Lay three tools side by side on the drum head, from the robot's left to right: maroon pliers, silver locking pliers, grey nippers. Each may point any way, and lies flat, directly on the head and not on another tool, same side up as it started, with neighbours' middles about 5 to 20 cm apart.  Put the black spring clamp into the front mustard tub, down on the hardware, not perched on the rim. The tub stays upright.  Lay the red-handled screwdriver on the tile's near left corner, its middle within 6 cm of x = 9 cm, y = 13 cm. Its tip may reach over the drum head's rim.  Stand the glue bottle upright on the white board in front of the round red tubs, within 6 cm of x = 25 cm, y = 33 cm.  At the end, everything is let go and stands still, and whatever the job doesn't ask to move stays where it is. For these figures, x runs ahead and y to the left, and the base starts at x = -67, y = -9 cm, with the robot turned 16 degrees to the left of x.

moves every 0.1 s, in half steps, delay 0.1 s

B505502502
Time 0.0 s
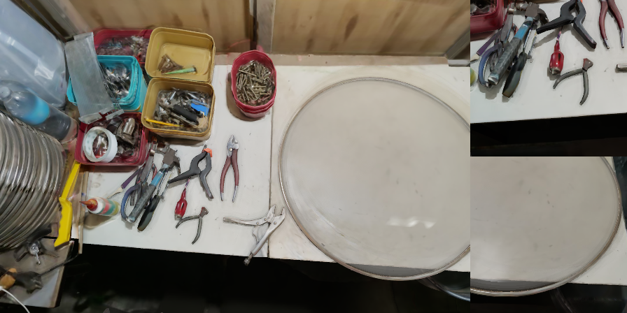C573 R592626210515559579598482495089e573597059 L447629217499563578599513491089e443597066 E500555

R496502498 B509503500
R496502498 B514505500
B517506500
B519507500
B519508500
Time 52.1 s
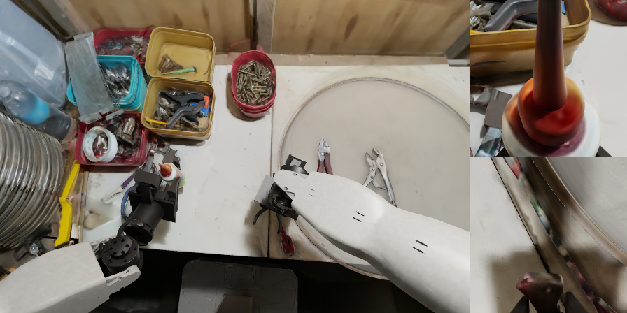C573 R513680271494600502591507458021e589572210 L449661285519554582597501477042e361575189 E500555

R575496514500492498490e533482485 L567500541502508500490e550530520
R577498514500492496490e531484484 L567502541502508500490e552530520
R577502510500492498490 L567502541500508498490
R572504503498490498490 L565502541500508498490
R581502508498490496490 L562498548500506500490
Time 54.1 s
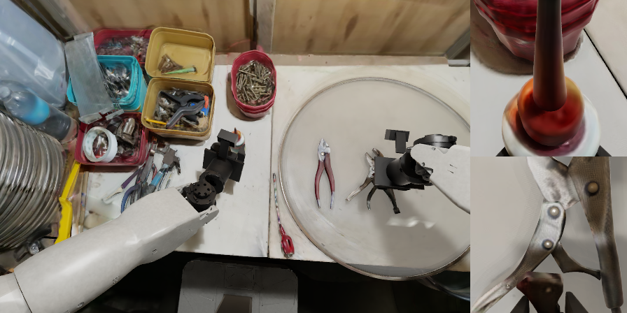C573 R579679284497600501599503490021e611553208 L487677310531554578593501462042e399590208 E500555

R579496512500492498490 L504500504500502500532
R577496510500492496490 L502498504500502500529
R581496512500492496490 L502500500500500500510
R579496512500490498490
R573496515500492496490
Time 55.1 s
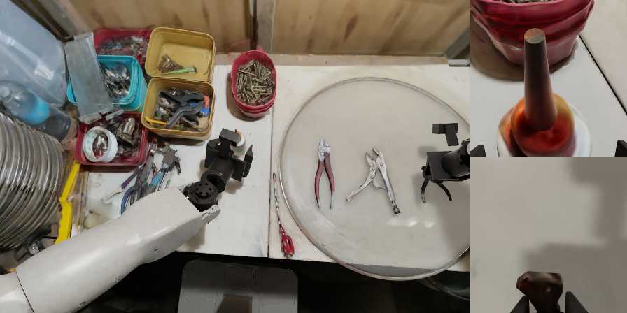C573 R611684289501600501600499502021e609551213 L489674310533552578592500461072e398590207 E500555

R492528497 L464464445
R500518496 L462468451
R508510495498500498520 L473454464e451490464
R508504495498500498520 L482440475e458490469
R502502496500500500518 L491436481
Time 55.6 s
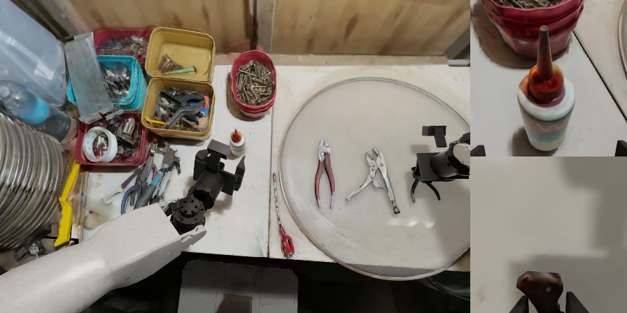C573 R608689290500600501600500502021e605555216 L484666300533553578592501461072e387588201 E500555

R500502496 L493448484
R502502496 L489452491
R502488496 L488474495
R502474496 L488494499
R506448494 L492506499
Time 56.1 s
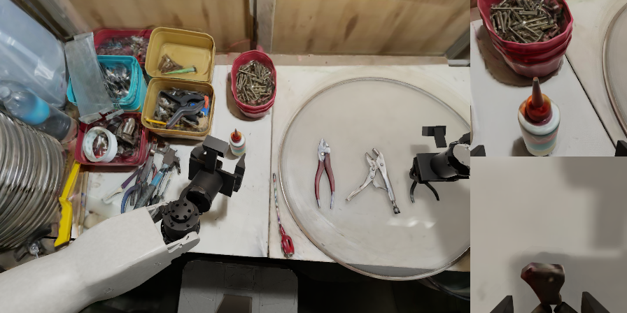C573 R608689290500600501600500503039e605555216 L484651297534552578592500460072e381586198 E500555

R512434495 L494506498
R516444501 L496504500
R514456501 L496502500
R508462495
R496464494
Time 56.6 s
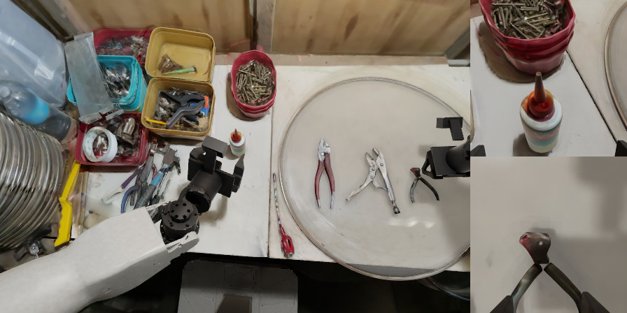C573 R609677290500600502600499502039e614547211 L484652297533553578592500461072e380586198 E500555

R502470496
R508476495
R508484499
R506486498
R504486496
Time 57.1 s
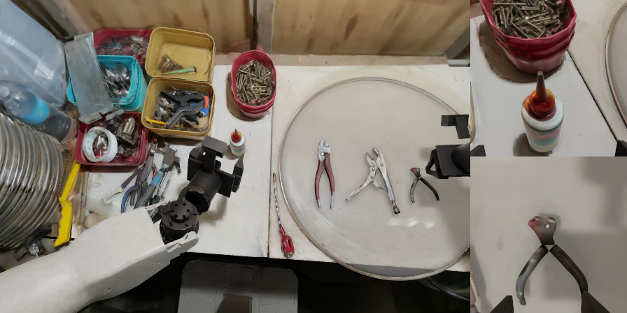C573 R609672289500600501600500503039e617543209 L483652297533553578592500461072e380586198 E500555

R502484496
R506482498
R506482498
R504488498
R504494498
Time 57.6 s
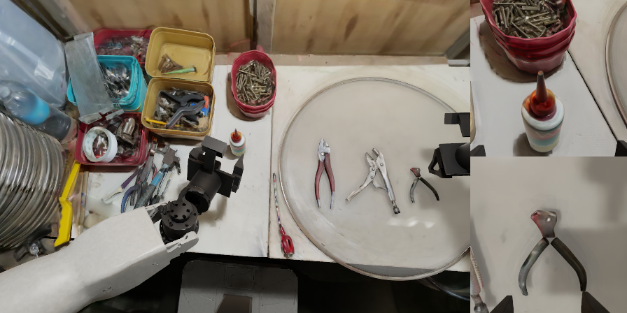C573 R609668289500600501600500503039e619542208 L483652297533553578592500461072e380586198 E500555

R504500498
R502500496
hold
hold
hold
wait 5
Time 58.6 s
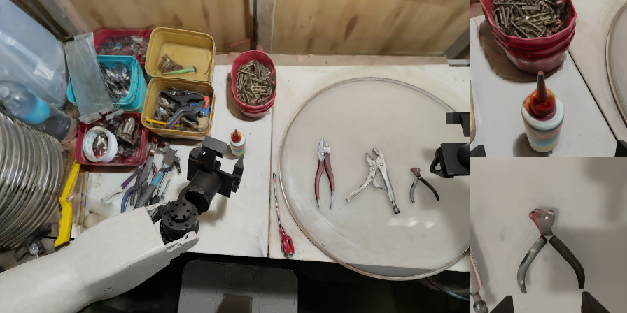C573 R609668289500600501600500503039e619541208 L483652297533553578592500461072e380586198 E500555

hold
hold
hold
hold
hold
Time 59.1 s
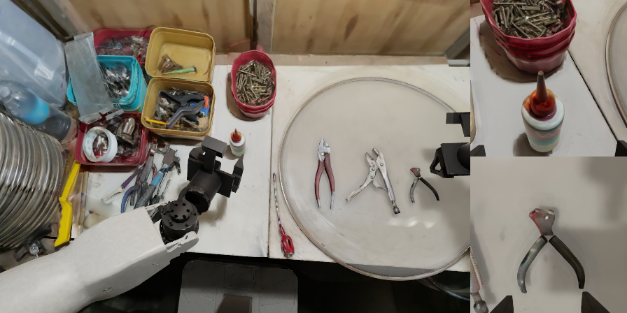C573 R609668289500600501600500503039e619541208 L483652297533553578592500461072e380586198 E500555

hold
hold
hold
hold
hold
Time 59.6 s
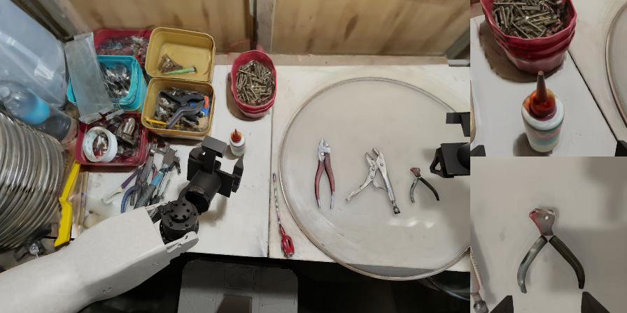C573 R609668289500600501600500503039e619541208 L483652297533553578592500461072e380586198 E500555

done
